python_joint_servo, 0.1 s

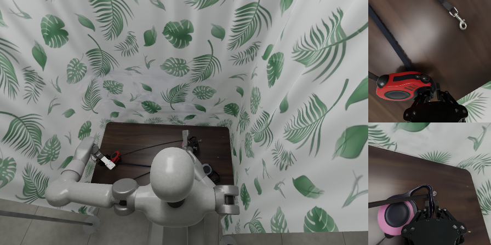R joints 6 3 -40 -97 29 55 -66, 460 -117 74, 72 -34 -61, -4 -89 45, 12. L joints -48 81 77 -78 13 -37 -59, 289 504 48, -8 -11 -99, -83 56 0, 13. Camera -143 -15 1388, 51 -1 -86, 2 -100 2
right.servo_j([0.108, 0.054, -0.702, -1.686, 0.510, 0.958, -1.155])
right.gripper.move(0.012)
left.servo_j([-0.840, 1.419, 1.352, -1.360, 0.221, -0.653, -1.027])
left.gripper.move(0.013)

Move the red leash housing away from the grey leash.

right.servo_j([0.112, 0.053, -0.703, -1.685, 0.509, 0.960, -1.155])
right.gripper.move(0.000)
left.servo_j([-0.835, 1.440, 1.354, -1.330, 0.220, -0.687, -1.009])
left.gripper.move(0.000)
